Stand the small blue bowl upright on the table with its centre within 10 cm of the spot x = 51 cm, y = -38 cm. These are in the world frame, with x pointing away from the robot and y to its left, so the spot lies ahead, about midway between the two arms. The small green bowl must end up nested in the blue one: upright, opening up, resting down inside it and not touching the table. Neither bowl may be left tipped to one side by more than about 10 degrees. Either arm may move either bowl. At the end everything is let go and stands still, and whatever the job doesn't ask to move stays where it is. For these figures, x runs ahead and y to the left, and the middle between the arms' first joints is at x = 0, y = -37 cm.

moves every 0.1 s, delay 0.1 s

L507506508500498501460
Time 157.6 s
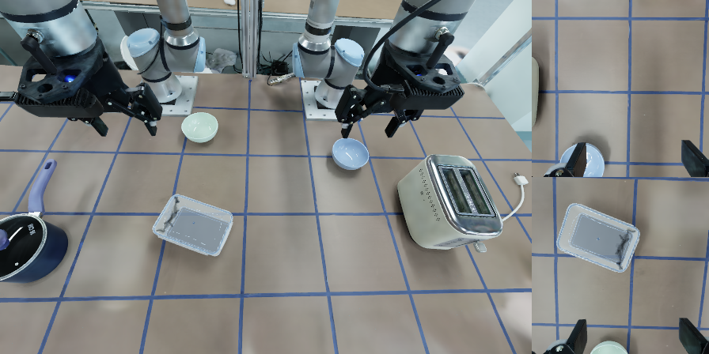C560 R439589324500600500400500493087 L556587326503599490400503493088

L514511516501496502460
L529523531501494504460
L541532545501493505490
L551540555501493505466
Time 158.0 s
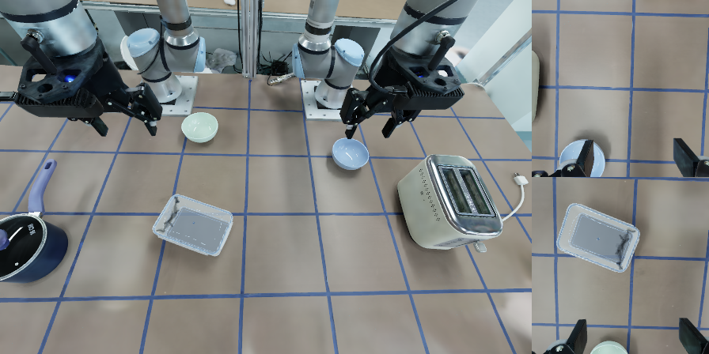C560 R439589324500600500400500493087 L559590330502600491400501491069

L557544562501493505480
L560547565501493505494
L561548567501492505494
L561549568501492505500
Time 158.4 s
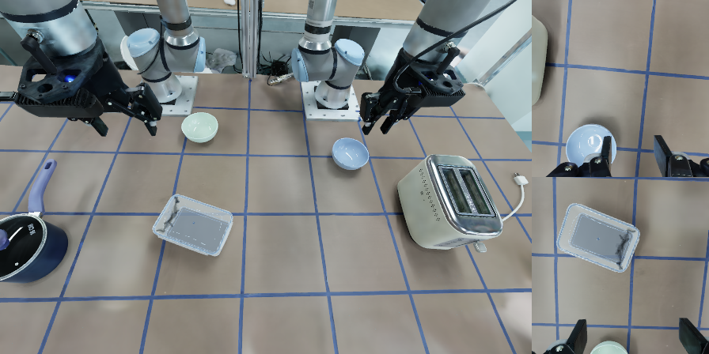C560 R439589324500600500400500493087 L572600344499600492401497485042

L560550568501492505500
L559554567501492505500
L557557565501492506500
L553563562501492506500
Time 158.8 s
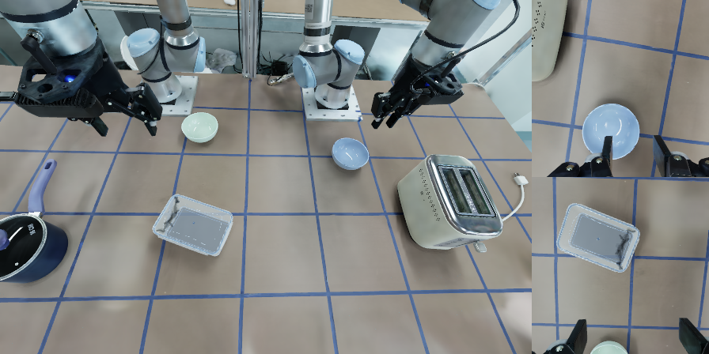C560 R439589324500600500400500493087 L589613362494600493403493477042

L550569558501492506500
L542577551501492505500
L535584545502493505500
L524583534502493505500
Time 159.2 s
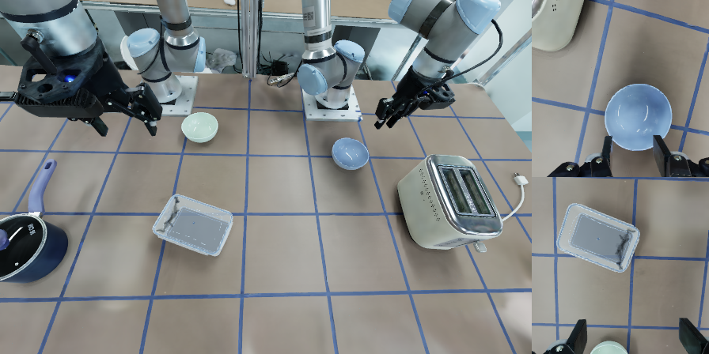C560 R439589324500600500400500493087 L599628374491599494405489472042

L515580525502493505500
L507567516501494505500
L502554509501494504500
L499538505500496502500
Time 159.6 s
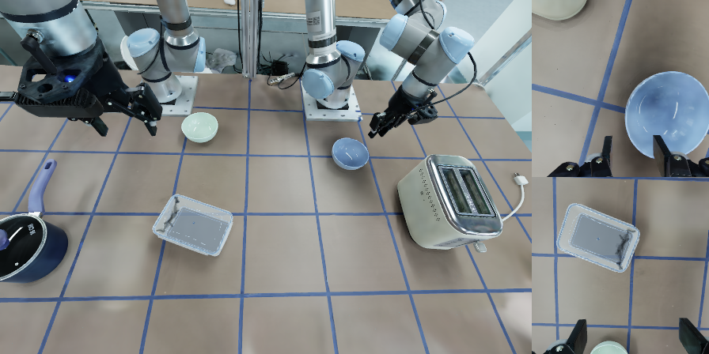C560 R439589324500600500400500493087 L604647381487599495407486466042

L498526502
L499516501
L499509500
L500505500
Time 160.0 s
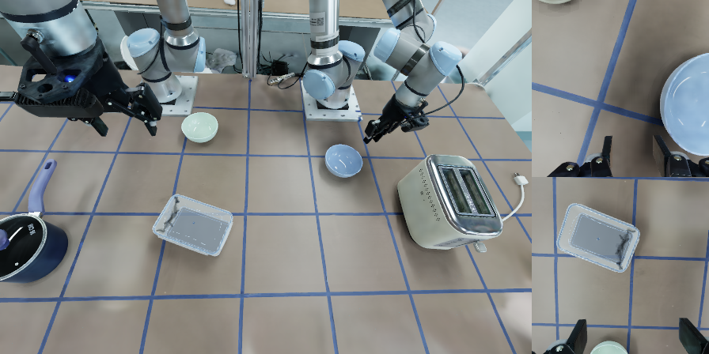C560 R439589324500600500400500493087 L604654382486599494408485464042

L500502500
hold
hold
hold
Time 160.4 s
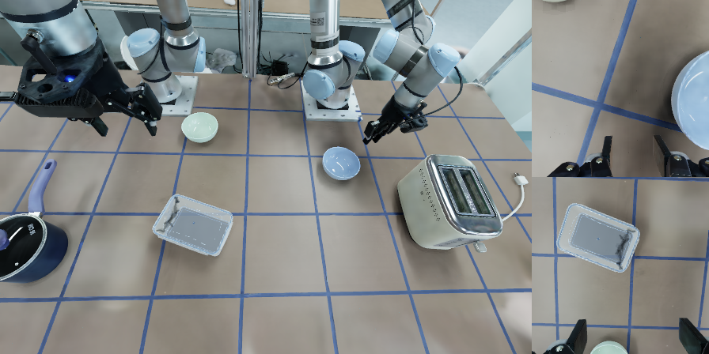C560 R439589324500600500400500493087 L604655382486599494408485463042

L496500494
L491500489
L482500477
L474500467
L470507462
L467515460
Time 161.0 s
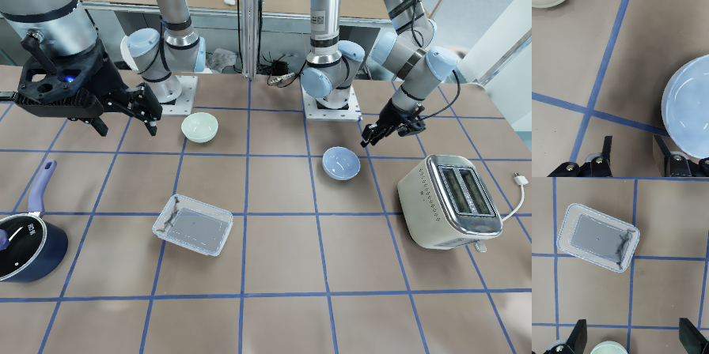C560 R439589324500600500400500493087 L599655376486599494408485463042

L473521469
L480525478
L487523486500500500460
L492519493500500500460
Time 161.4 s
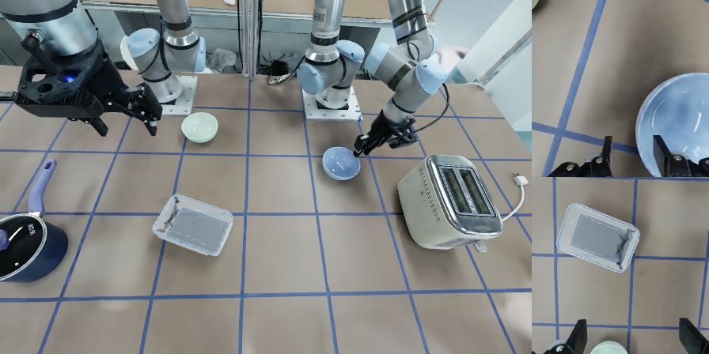C560 R439589324500600500400500493087 L593660369486599494408485463042

L495513497500500500460
L497508498
L498504499500500500470
L499502499500500500484
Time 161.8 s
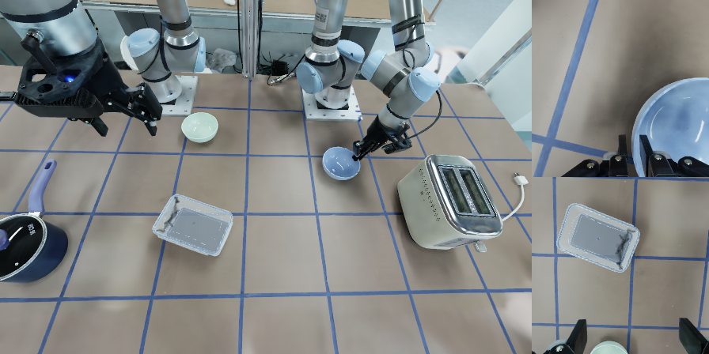C560 R439589324500600500400500493087 L592663368486599494408485463009

hold
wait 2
L499495501
L499489501
L492475499
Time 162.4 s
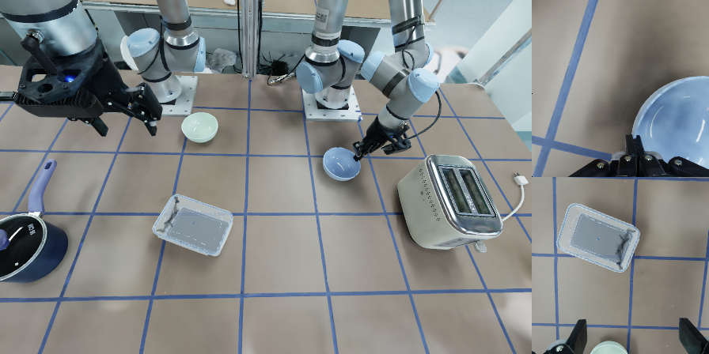C560 R439589324500600500400500493087 L592664368486599494408485463003

L485462495
L465458489
L446459484
L429469479
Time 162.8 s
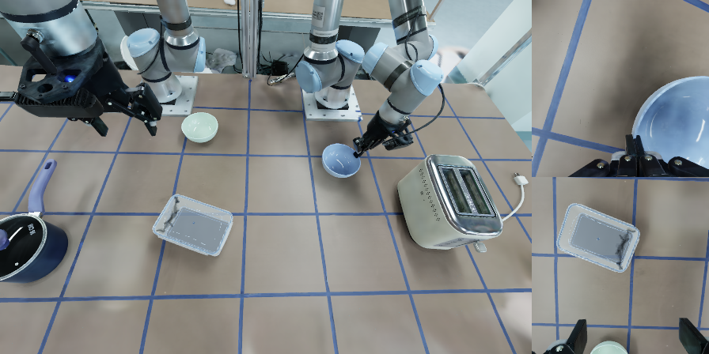C560 R439589324500600500400500493087 L587655367486599494408485463002

L418479476
L411487475
L407493474
L406496473
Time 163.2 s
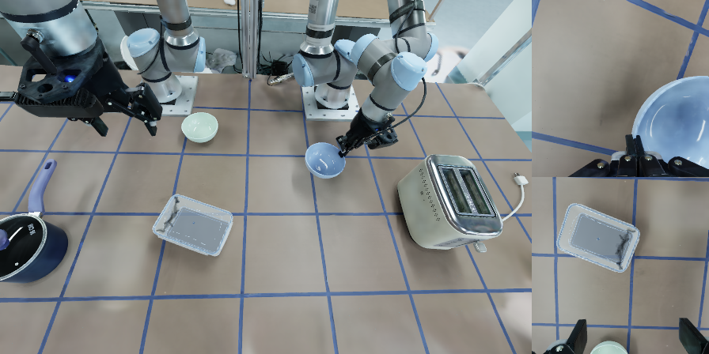C560 R439589324500600500400500493087 L570651362486599494408485463002

L405498473
L404498473
L404499473
L404501473
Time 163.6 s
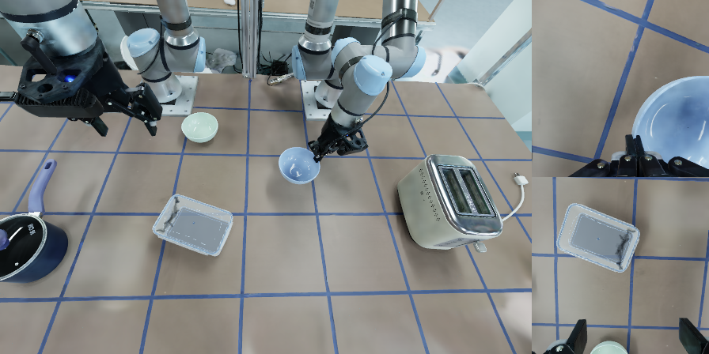C560 R439589324500600500400500493087 L545650354486599494408485463002

L404502473
L412510475
L421518477
L441523483
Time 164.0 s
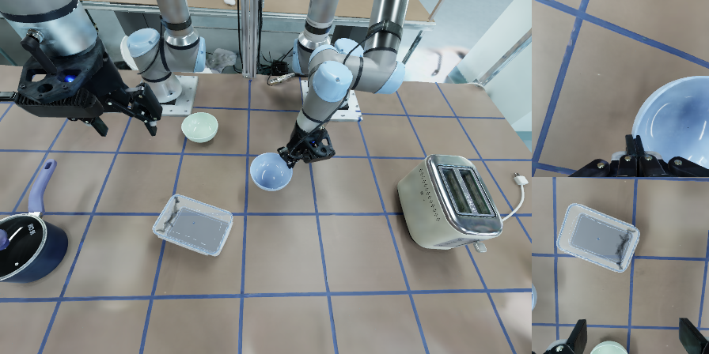C560 R439589324500600500400500493087 L526651349486599494408485463002

L458527488
L474523493
L485518496
L492511497
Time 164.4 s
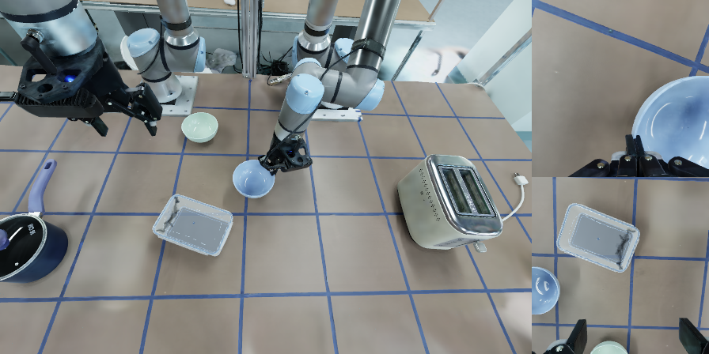C560 R439589324500600500400500493087 L514658345486599494408485463002

L496506498
L498503498
hold
hold
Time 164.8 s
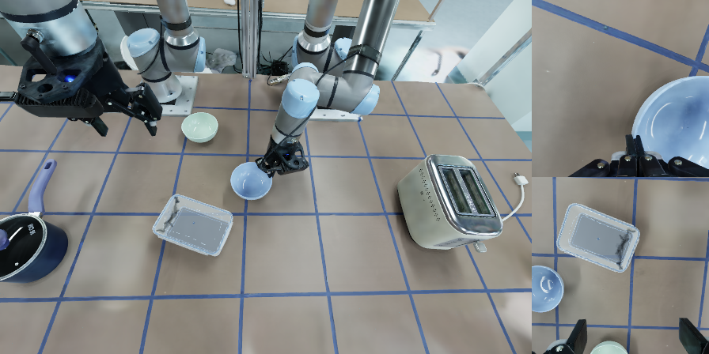C560 R439589324500600500400500493087 L513659345486599494408485463002

hold
hold
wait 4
R499506511500500499460 L501506501
R497511521500500498460 L501512501
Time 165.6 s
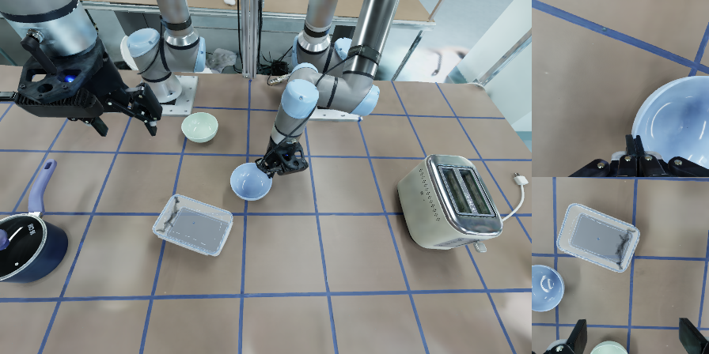C560 R439589324500600501400500493087 L513659345486599494408485463002

R494522542500501497460 L501514501
R491531560500501497490 L501515501
R489539574500501496466 L500511501
R488544583500501496480 L500508501
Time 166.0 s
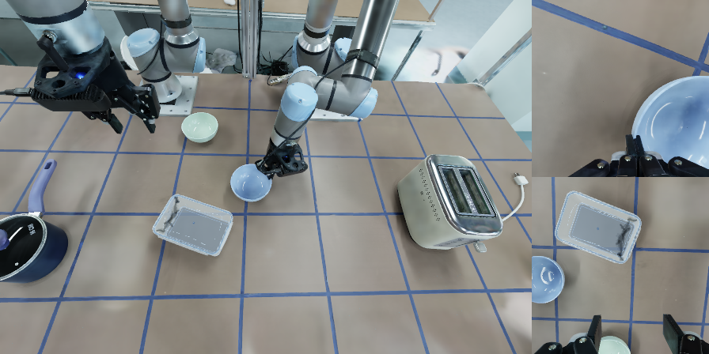C560 R438594332502600501400502494055 L513662345486599494408485463002

R488547588500501496494 L500504501500500500540
R488549590500501496495 L500501501500500500540
R488550590500501496500 L502494501501500500540
R488551590500501496500 L502488501501500500540
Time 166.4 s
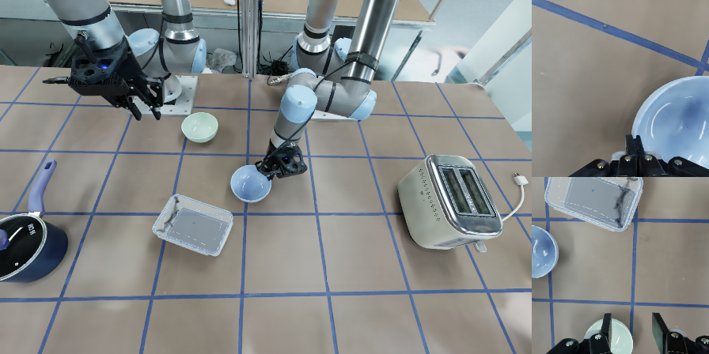C560 R434606356506600501400506495042 L513663345486599494408484463013

R489553588500501496500 L508473502501500500540
R490556587500501496500 L512459501500500501540
R492562582500501496500 L523448502500500501540
R493568578500501496500 L533441502500500501540
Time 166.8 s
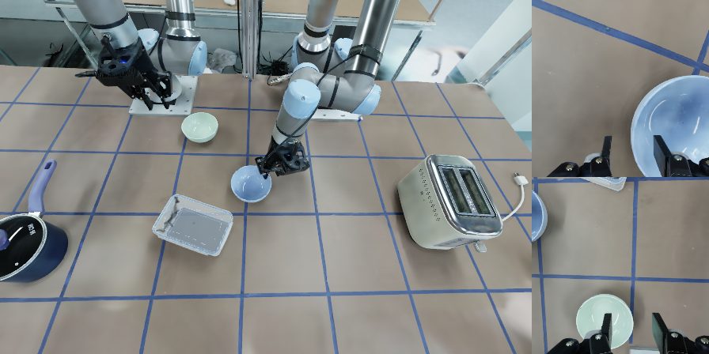C560 R431617374509600501400509495042 L514658345486599495408485463046

R497576569499501496500 L545440502500500500537
R500582562499501496500 L554442501500500500524
R503581548499501496500 L553450501500500500510
R505579536500501496500 L549458501500500500505
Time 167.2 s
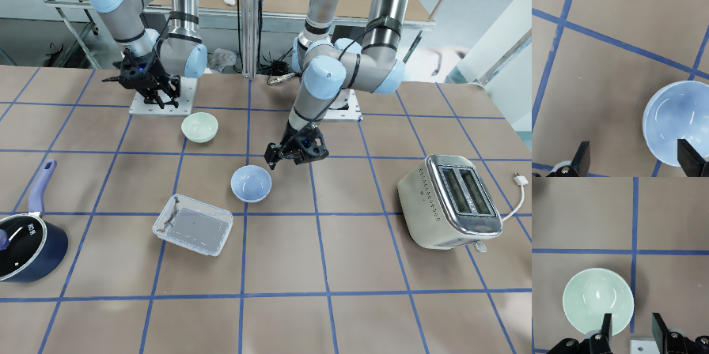C560 R430636393512599501401512496042 L525642345485599495408484463086

R505566523500501497500 L537469501
R505554515 L527478501
R504538508 L517487500
R504526505 L510492500
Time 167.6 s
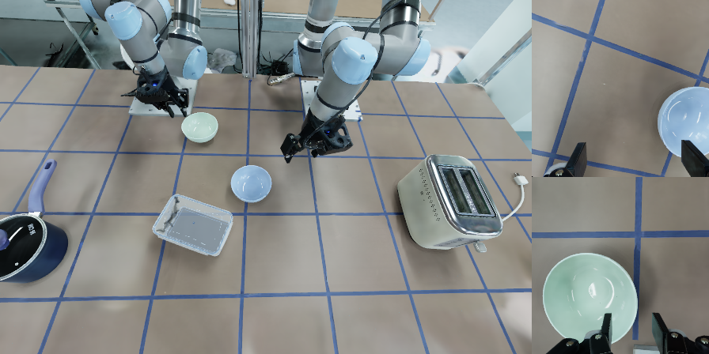C560 R431652399515599500401515497042 L534635346485599495408485463087

R502516503 L505496500
R502509501 L502498500
R501505501
R501503500
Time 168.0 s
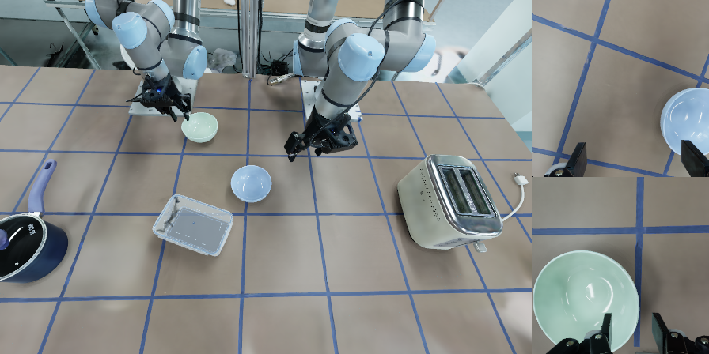C560 R432655399515599500401515497042 L535634345485599495408485463087

hold
hold
hold
hold
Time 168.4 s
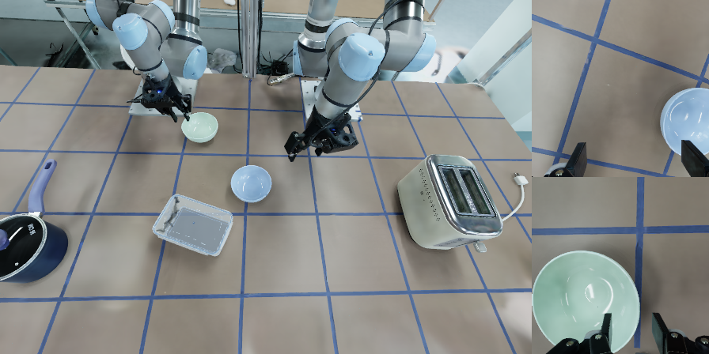C560 R432656399515599500401515497042 L535634346485599495408484463087

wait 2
R496504499
R492509498
R493517498
R495524498
R498523498500500499460
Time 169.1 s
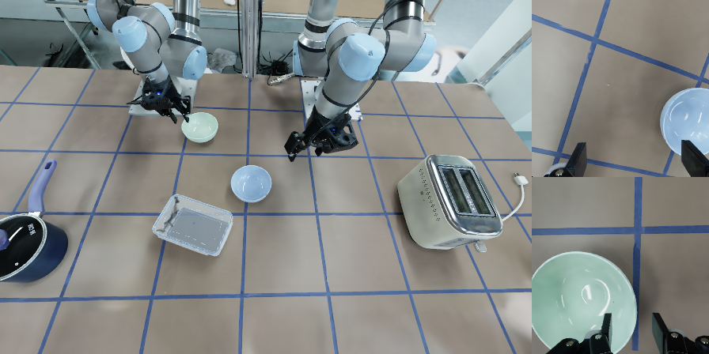C560 R431658399515599500401515497042 L535634346485599495408484463087

R500521499500500499460
R500514499500500499460
R500508500
R500504500500500500469
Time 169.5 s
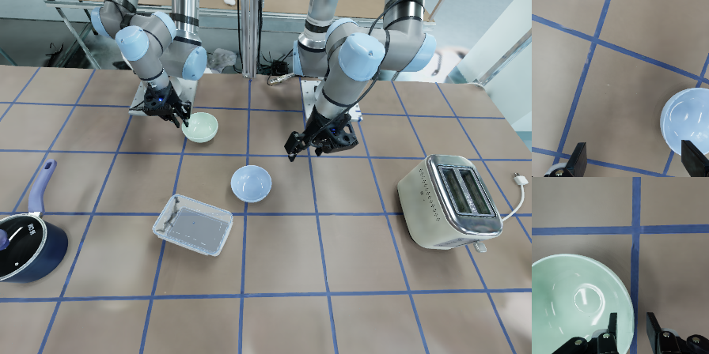C560 R431663399516599501401516497017 L535634346485599495408484463087

R500502500500500500484
hold
hold
hold
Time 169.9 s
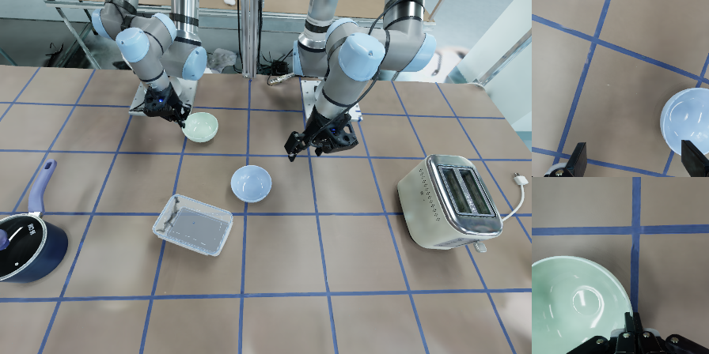C560 R431664398516599500401516497003 L535634346485599495408484463087

hold
R500494500
R500488500
R501472499
R502458496
R511445485
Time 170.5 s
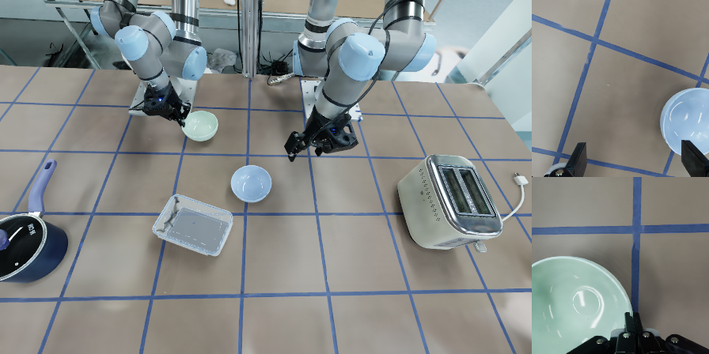C560 R431660398516599501401516497003 L535634345485599495408484463087

R521436475
R534445459
R546456446
R554472437
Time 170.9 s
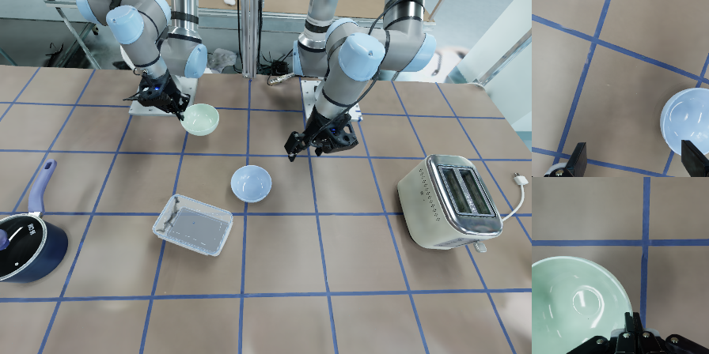C560 R436646392516599501401516497003 L535634345485599495408484463087

R560484430
R563492427
R564497425
R565499424
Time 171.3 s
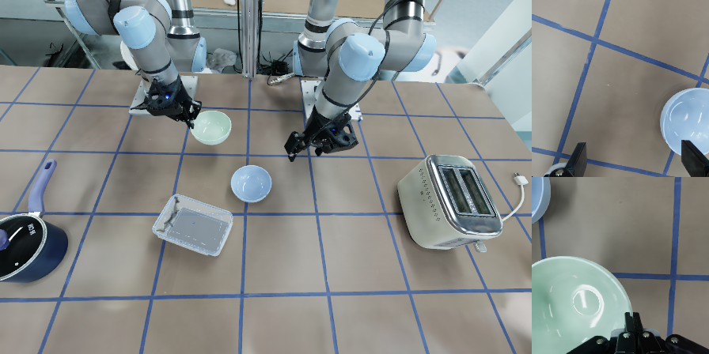C560 R450642375516599501401516497003 L535634345485599495408484463087

R565500424
R565500424
R565501424
R561503430
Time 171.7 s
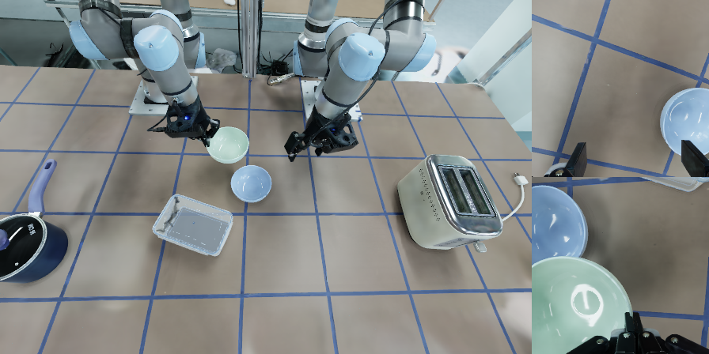C560 R464642360516599501401516497003 L535634345485599495408484463087

R556505435
R545508448
R536510458
R524510472
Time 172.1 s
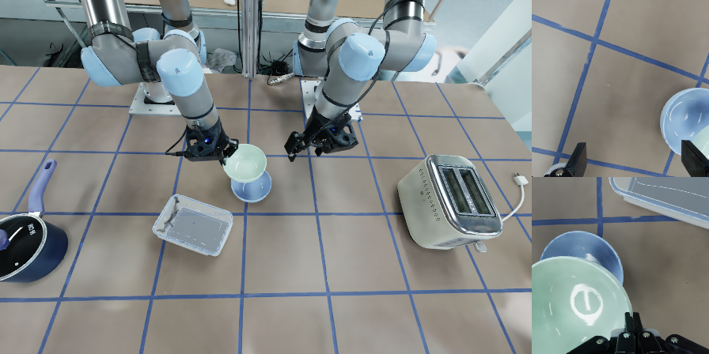C560 R477644344516599501401516497003 L535634345485599495408484463087

R515509482
R508506489
R504503494
R502501496
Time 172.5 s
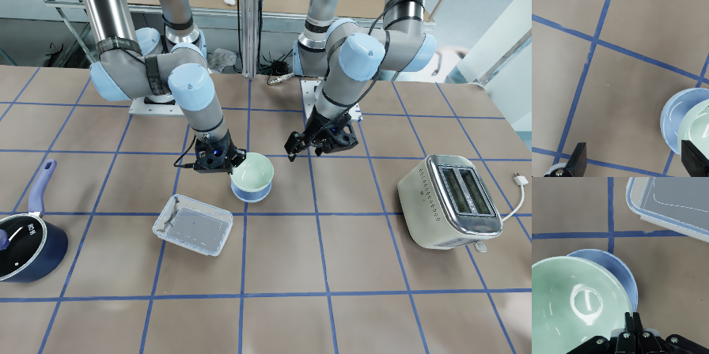C560 R482646339516599501401516497003 L535634345485599495408484463087

R501499498
R501499498
hold
hold
hold
